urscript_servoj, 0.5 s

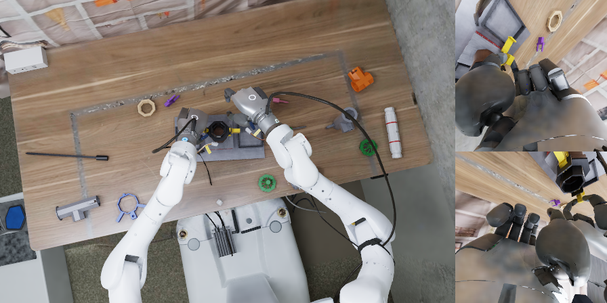R joints -31 -36 -34 -119 -45 -29 42, 617 -53 221, 22 33 -92, -97 15 -18, 25, tips -47 -141 238, -46 -176 237, -11 -127 172, 11 -127 167, 23 -134 139. L joints 23 28 43 -107 66 10 -60, 583 57 139, 4 26 -97, 99 -15 1, 8, tips -65 155 216, -67 173 218, -32 148 127, -13 151 125, 2 166 111. Camera 290 20 1384, 16 -3 -99, -21 -98 0
servoj([-0.5471, -0.6222, -0.5849, -2.0741, -0.7853, -0.5124, 0.7248]) # right
rq_move(188) # right
set_thumb([-0.047, -0.141, 0.238]) # right
set_index([-0.046, -0.176, 0.237]) # right
set_middle([-0.011, -0.127, 0.172]) # right
set_ring([0.011, -0.127, 0.167]) # right
set_little([0.023, -0.134, 0.139]) # right
servoj([0.4077, 0.4914, 0.7469, -1.8744, 1.1602, 0.1811, -1.0512]) # left
rq_move(233) # left
set_thumb([-0.065, 0.155, 0.216]) # left
set_index([-0.067, 0.173, 0.218]) # left
set_middle([-0.032, 0.148, 0.127]) # left
set_ring([-0.013, 0.151, 0.125]) # left
set_little([0.002, 0.166, 0.111]) # left

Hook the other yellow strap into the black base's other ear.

rq_move(184) # right
set_thumb([-0.047, -0.142, 0.238]) # right
servoj([0.5201, 0.5388, 0.5797, -1.8311, 0.8866, 0.1014, -0.8430]) # left
rq_move(255) # left
set_index([-0.067, 0.172, 0.218]) # left
